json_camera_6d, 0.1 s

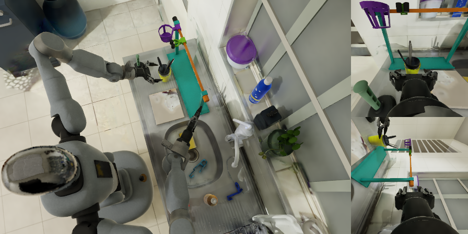R 118 -36 1192, 45 -86 25, -1 -28 -96, 44. L -89 -269 1483, 83 -10 55, 30 92 -27, 101. Camera 1444, 0 -29 -96
{"right": {"position": [0.118, -0.036, 1.192], "rotation": [-0.892, -0.431, 0.134, -0.009, -0.279, -0.960], "gripper": 0.044}, "left": {"position": [-0.089, -0.269, 1.483], "rotation": [0.478, -0.388, -0.788, 0.295, 0.916, -0.272], "gripper": 0.101}}

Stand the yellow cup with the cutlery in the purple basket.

{"right": {"position": [0.118, -0.036, 1.192], "rotation": [-0.892, -0.431, 0.135, -0.010, -0.280, -0.960], "gripper": 0.045}, "left": {"position": [-0.077, -0.270, 1.489], "rotation": [0.476, -0.385, -0.791, 0.292, 0.917, -0.271], "gripper": 0.102}}
